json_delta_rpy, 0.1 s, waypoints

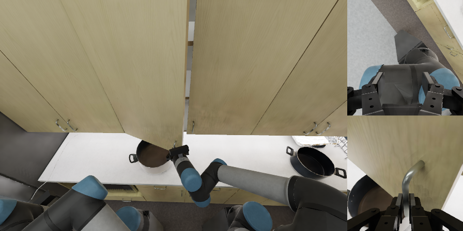R 322 63 429, 79 22 -57, 27 -96 0, 8. L -17 435 517, 4 -11 -99, 75 -65 10, 50. Camera -83 62 1161, 68 0 -73, -3 -100 -2

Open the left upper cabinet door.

{"right": {"position": {"x": -7.2, "y": 3.7, "z": -1.0}, "rotation": {"roll": -0.1, "pitch": 0.1, "yaw": 0.5}, "grip": 0.00}, "left": {"position": {"x": 0.7, "y": -0.1, "z": -0.5}, "rotation": {"roll": 0.1, "pitch": -0.3, "yaw": -0.4}}}
